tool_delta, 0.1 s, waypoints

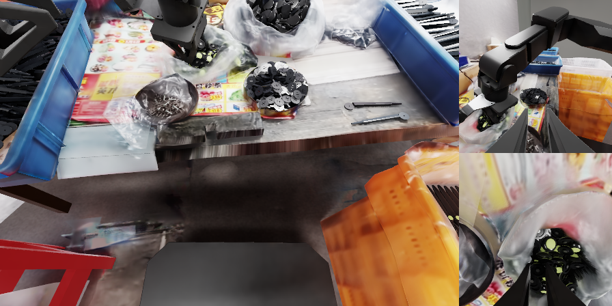R -82 255 375, -4 97 25, 26 -23 94, 16. L -180 102 211, 95 -1 30, 30 1 -95, 21. Base. Camera 292, 0 87 50, 100 0 0

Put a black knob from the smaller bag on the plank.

R500499498501500500495 L500501501499500500501 B500500500
